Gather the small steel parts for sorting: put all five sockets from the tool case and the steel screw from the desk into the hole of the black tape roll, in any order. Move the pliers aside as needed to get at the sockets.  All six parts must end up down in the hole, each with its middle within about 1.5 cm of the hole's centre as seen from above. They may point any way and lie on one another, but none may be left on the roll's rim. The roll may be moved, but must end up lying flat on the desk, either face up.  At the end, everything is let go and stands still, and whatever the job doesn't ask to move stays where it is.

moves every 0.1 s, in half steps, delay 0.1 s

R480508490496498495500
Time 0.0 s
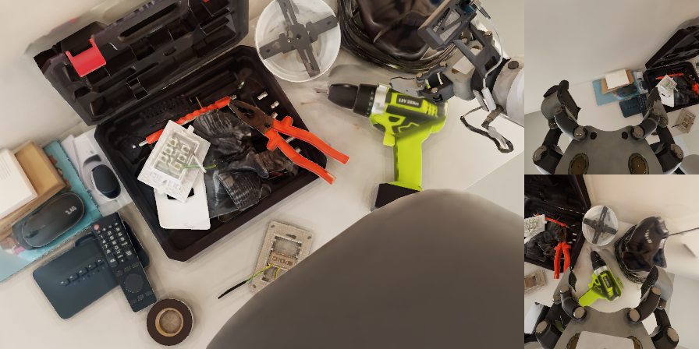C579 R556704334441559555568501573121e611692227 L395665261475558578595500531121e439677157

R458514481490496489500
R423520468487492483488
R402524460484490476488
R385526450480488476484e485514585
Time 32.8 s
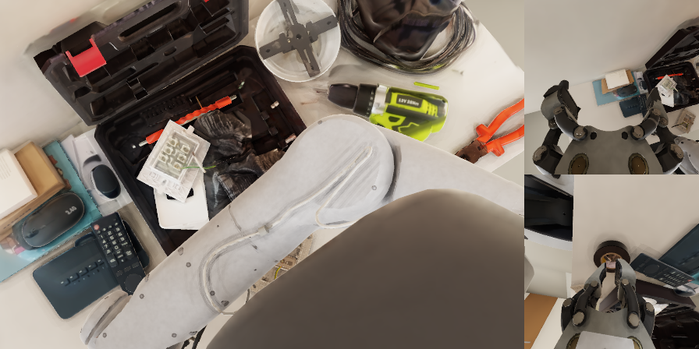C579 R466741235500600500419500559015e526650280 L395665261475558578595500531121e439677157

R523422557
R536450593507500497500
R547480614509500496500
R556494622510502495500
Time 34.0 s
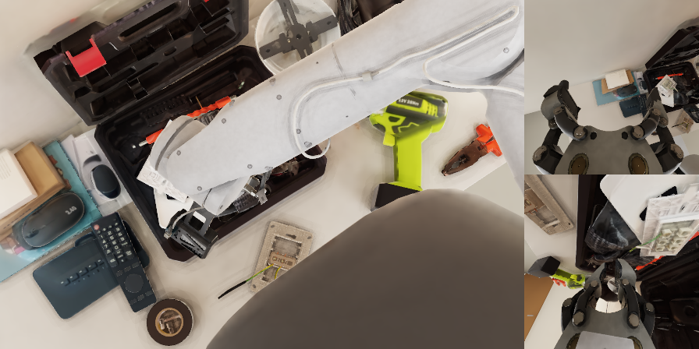C579 R492729294510598515418500557015e552630307 L395665261475558578595500531121e439677157

R558498619510502495500
R551518603508502495500
R541540585505502496500
R528550546
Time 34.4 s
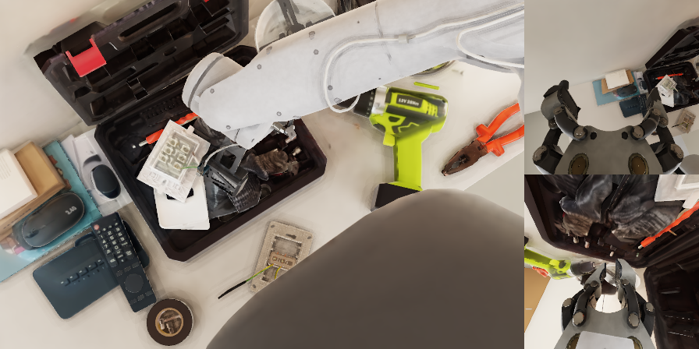C579 R504731319514597522417499556015e562629312 L395665261475558578595500531121e439677157

R515548514
R504528498
R500510496
hold
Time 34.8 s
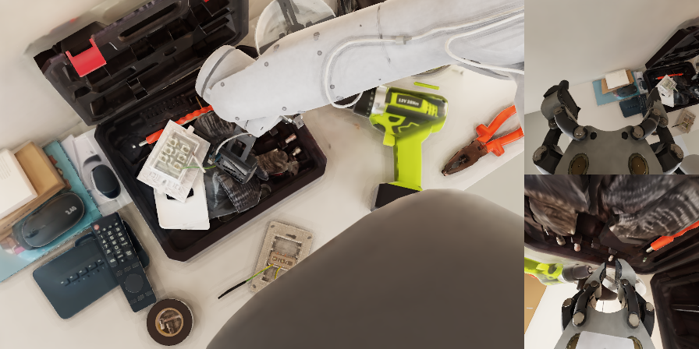C579 R507738323515596522418500557015e562633312 L395665261475558578595500531121e439677157

hold
hold
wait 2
R498510499
R498520499
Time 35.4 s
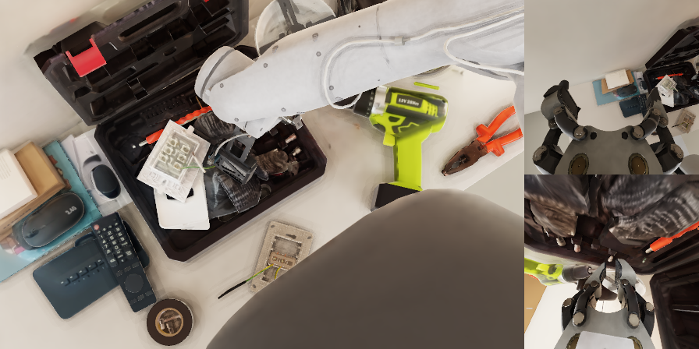C579 R506738323515596522418500557015e562634311 L395665261475558578595500531121e439677157

R501522498
R501518498
R501510498
R501506498
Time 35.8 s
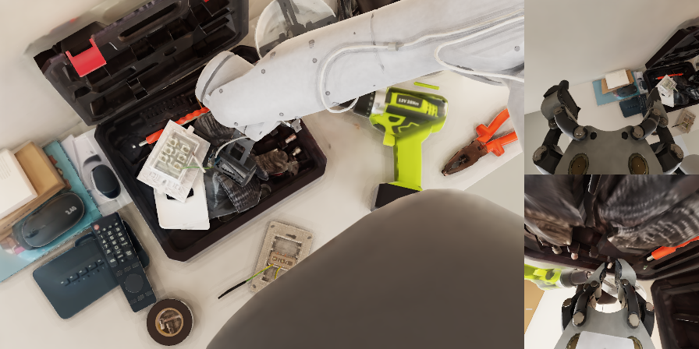C579 R506742323515596522418500557015e561636311 L395665261475558578595500531121e439677157

R500504500500500500485
R501504498500500500485
R501502498500500500495
hold
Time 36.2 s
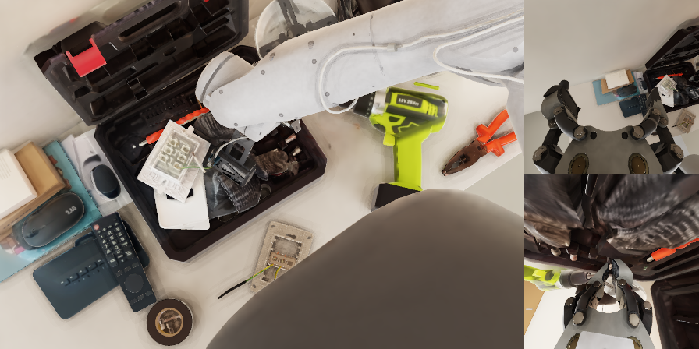C579 R506742323515596522418499557005e561636311 L395665261475558578595500531121e439677157

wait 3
R499478497
R500452496
R483428475499502502497
R466420448498502503497
R446448412496502507497
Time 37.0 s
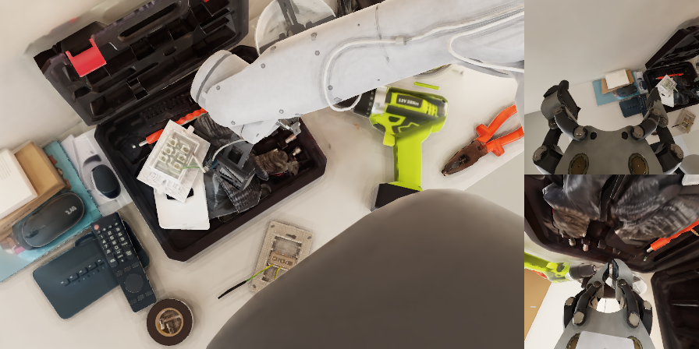C579 R506733318516597520419501559005e561631311 L395665261475558578595500531121e439677157

R437478393494502510497
R438496381492500509497
R439500379491502506497
R440498377491502506497
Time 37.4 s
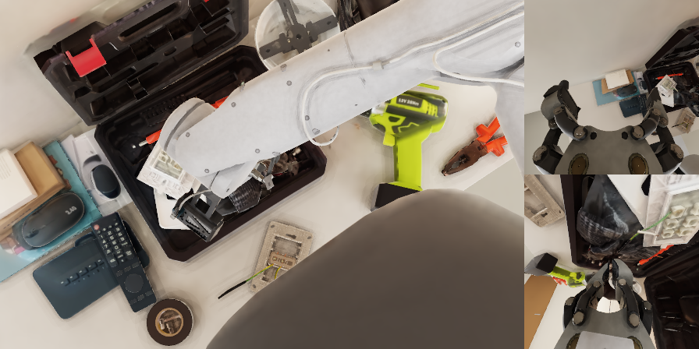C579 R494729296511598515421499561005e553630308 L395665261475558578595500531121e439677157

R439498379490502508497
R439498379490502508497
R439500379491502506497e432508450
R440500377490502508497e433506444
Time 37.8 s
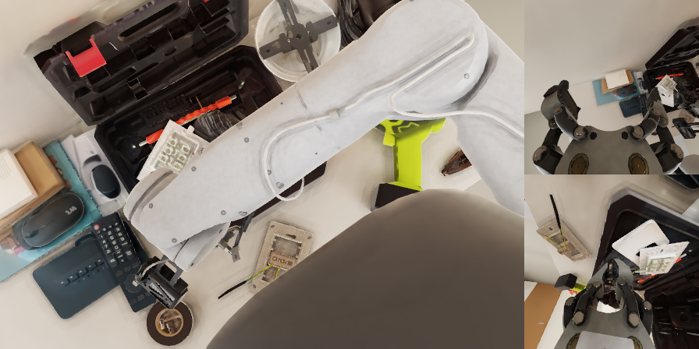C579 R484730275507599509423499564005e543634302 L395665261475558578595500531121e439677157

R439498379492502509497
R441502379491504506497
R441506376491504506497
R453538402494502506497
